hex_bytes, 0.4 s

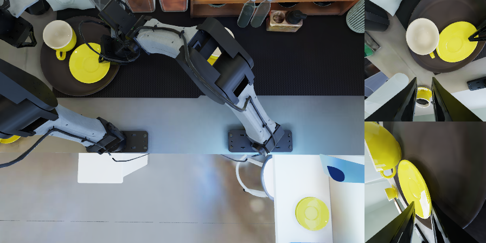R -272 674 268, -74 66 -14, 65 75 10, 31. L -435 540 276, -10 99 5, 86 11 -51, 29. Camera 997, -3 99 10, 100 3 0

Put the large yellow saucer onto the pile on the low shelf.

7F88128277D9809818FFF800800800800800800B20
